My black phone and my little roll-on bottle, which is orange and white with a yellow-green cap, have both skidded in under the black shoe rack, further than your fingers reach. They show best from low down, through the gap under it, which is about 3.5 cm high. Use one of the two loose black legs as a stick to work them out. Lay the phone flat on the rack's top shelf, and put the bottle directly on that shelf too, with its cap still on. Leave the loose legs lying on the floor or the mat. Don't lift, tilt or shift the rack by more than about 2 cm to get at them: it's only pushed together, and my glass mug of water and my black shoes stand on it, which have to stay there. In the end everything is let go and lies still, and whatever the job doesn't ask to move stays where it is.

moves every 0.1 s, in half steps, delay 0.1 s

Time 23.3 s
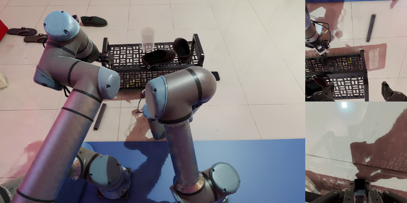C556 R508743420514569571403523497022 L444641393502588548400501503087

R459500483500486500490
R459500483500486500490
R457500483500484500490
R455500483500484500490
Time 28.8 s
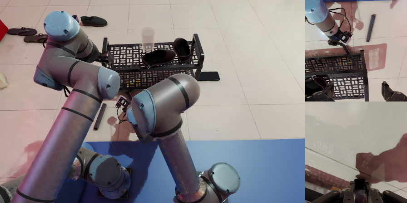C556 R468743414486569571411523461022 L444641393502588548400501503087

R474500528500510500490
R474500532500512500490
R473500534500514500490
R476500532500512500490
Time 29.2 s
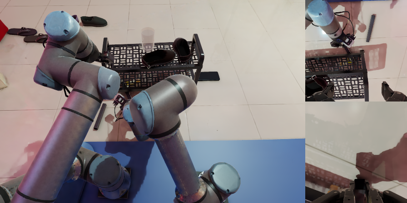C556 R465743417489569572409523465022 L444641393502588548400501503087

R478500532500514500490
R477500534500516500490
R477500538500518500490
R477500540500520500490
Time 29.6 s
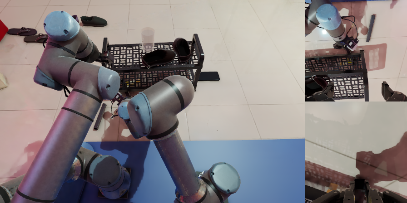C556 R462743421493569572408523469022 L444641393502588548400501503087

R477502538500520500490
R477502536500522500490
R475502536500524500490
R480500531500522500490
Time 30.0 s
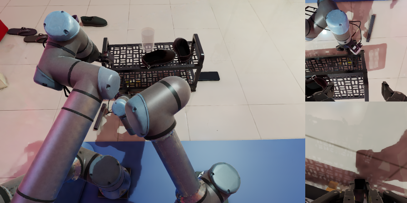C556 R459743426499569573405523477022 L444641393502588548400501503087

R480500525500526500490
R479500518498530500490
R481500513498534500490
R481500507498536500490
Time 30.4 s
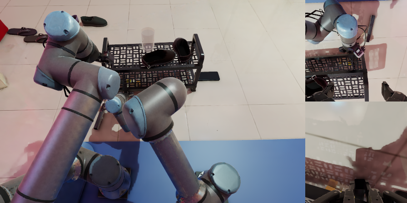C556 R457743429507569572403523488022 L444641393502588548400501503087

R486500493498538500490
R489500479498540500490
R495500466496540500490
R497500458496540500490
